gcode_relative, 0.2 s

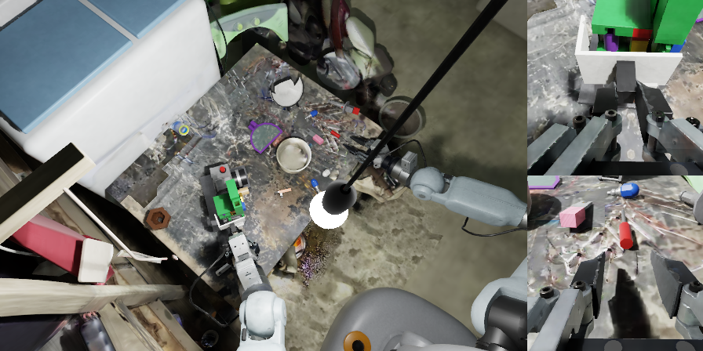R 491 -568 26, 92 -18 -34, -19 -98 0, 36. L 645 -78 145, 64 -46 -61, -59 -81 0, 14. Camera 483 17 1099, 17 -28 -94, -85 -53 0

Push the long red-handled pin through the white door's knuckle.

T1 G91 G1 X-0.4 Y-0.1 Z-0.7 A0.0 B0.0 C0.0 S35.4
T2 G91 G1 X0.5 Y0.3 Z-0.5 A0.0 B0.0 C0.0 S0.0
